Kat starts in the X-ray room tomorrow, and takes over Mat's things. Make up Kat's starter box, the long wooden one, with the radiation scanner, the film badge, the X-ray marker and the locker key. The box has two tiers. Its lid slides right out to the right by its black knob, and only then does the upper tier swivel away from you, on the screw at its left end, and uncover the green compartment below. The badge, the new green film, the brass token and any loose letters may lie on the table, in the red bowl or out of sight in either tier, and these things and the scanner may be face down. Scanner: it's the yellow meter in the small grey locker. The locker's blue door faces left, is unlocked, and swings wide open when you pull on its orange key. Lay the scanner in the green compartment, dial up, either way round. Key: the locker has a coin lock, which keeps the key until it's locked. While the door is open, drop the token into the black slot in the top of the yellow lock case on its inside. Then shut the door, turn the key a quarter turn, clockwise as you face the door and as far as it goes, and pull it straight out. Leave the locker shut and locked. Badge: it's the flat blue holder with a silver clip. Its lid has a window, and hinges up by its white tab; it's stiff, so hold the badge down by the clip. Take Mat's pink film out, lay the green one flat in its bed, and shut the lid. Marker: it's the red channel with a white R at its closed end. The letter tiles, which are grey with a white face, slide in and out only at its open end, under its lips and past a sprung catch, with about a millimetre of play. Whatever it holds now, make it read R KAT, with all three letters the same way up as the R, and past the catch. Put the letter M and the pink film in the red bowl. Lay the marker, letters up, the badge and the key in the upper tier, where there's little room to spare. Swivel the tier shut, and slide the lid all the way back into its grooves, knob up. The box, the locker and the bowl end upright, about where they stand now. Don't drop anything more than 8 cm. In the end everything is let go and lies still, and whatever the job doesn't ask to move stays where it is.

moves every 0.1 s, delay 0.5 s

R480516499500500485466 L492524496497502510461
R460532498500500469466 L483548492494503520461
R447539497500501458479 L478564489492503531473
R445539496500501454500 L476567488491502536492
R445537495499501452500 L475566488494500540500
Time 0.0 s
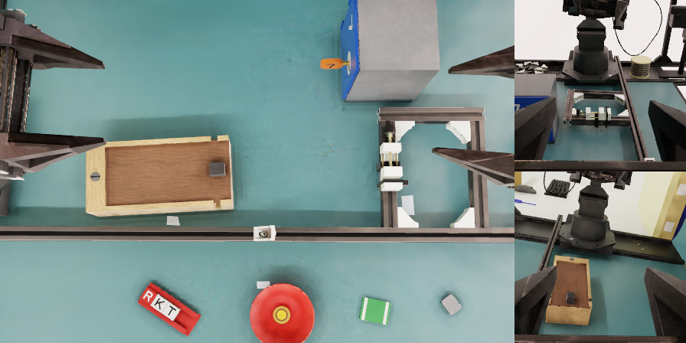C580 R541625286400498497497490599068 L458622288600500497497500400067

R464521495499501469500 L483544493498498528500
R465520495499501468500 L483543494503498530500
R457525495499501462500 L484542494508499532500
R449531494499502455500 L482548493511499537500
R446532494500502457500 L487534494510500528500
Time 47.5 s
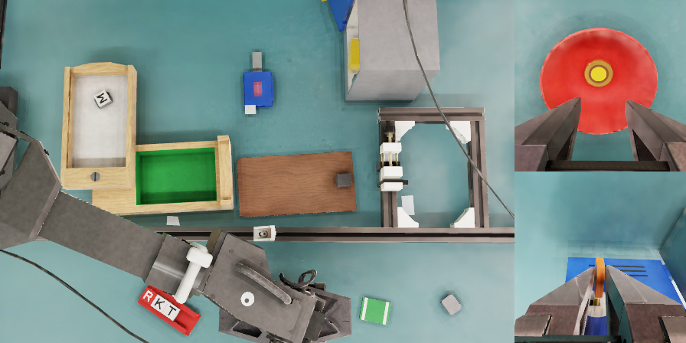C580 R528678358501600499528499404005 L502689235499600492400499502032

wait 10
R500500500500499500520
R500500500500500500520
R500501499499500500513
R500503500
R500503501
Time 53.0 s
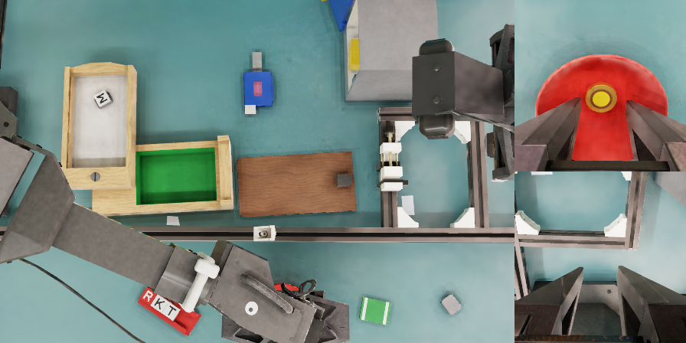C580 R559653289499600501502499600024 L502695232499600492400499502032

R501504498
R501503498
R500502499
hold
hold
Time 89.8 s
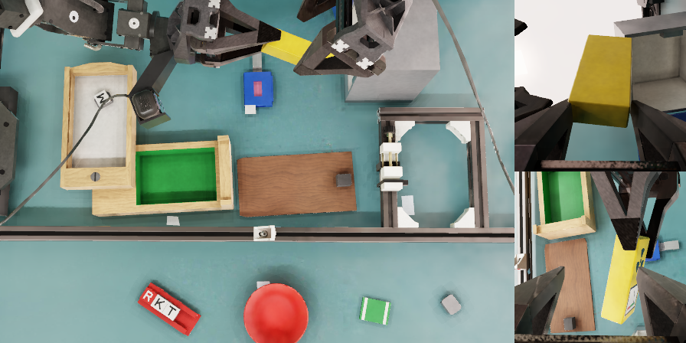C580 R506642312437574477508535593055 L500655315599507487498594533040

L490498496520502497490
L494505499509501500490
L496508501
L497510503
L498510503498498502490
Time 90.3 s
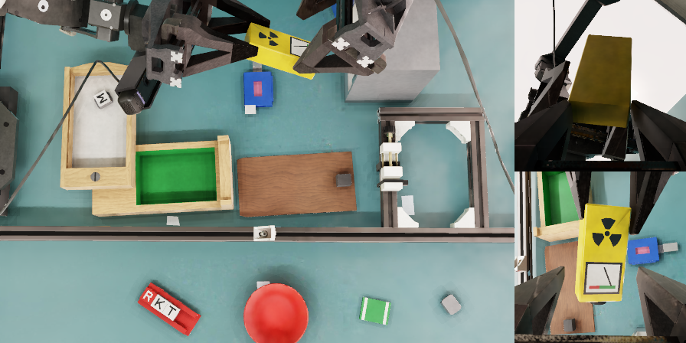C580 R506641312437574478508535593055 L494645311598503478518545587040

L498510503498498502490
L498510503498498502490
L499509502498499502490
L499508502
L500506502
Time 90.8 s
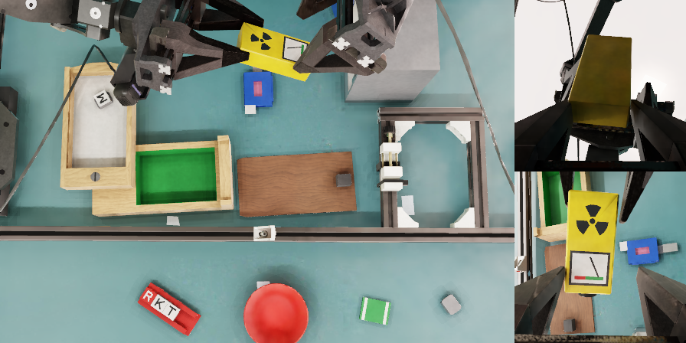C580 R506641312436574478508535593055 L493644310597503477521536591040

L500503501
hold
hold
hold
hold
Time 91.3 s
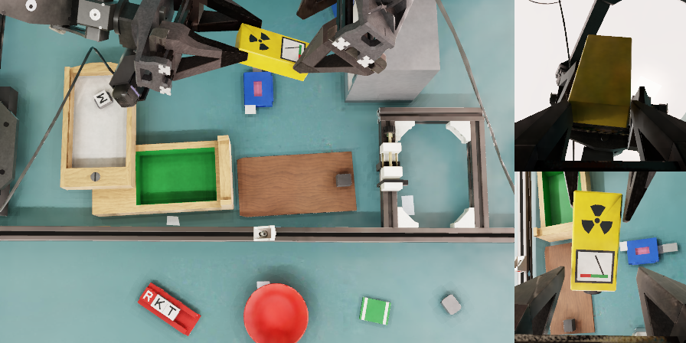C580 R506641312436574478508535593055 L493646311597504478519538591040

R494505498
R490509497501500499500
R489512497
R490515495
R491514496
R492513497
R493513496
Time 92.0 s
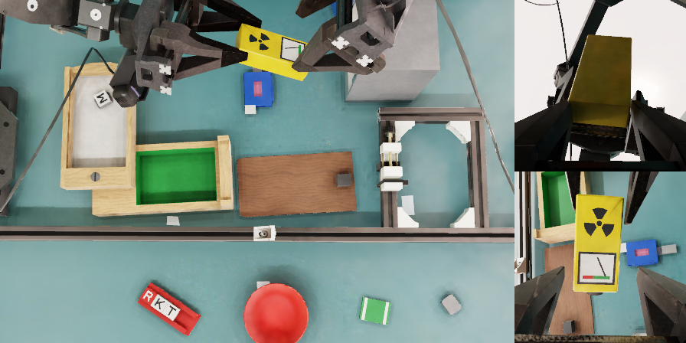C580 R505641312435573479508534594055 L493646311597504478519538591040

R494511497
R494510497
R495512496
R495511497
R497509496
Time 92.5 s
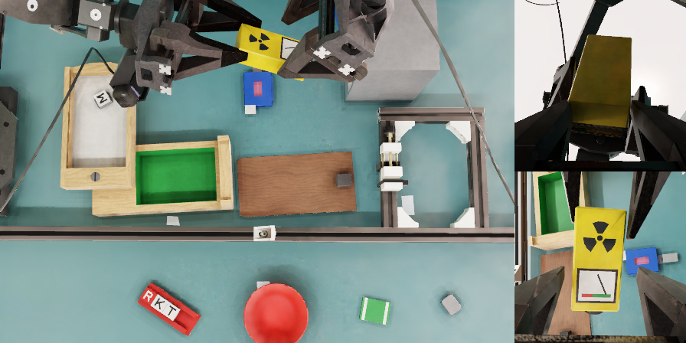C580 R502644311436574479508533594055 L493646311597504478519538591040

R498507498
R499507498
R499506498
R499506498
R499506498
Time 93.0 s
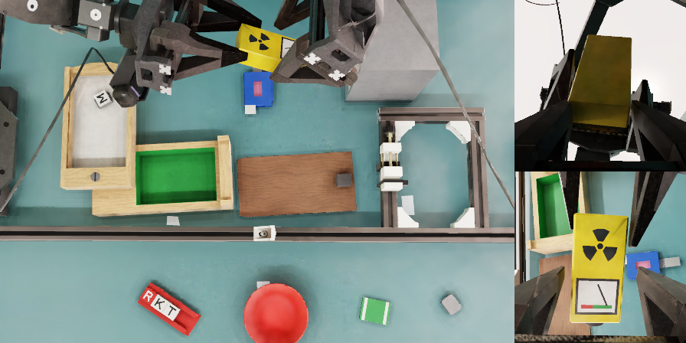C580 R500646310436574479508533594055 L493646311597504478519538591040

R500503499
hold
hold
hold
hold
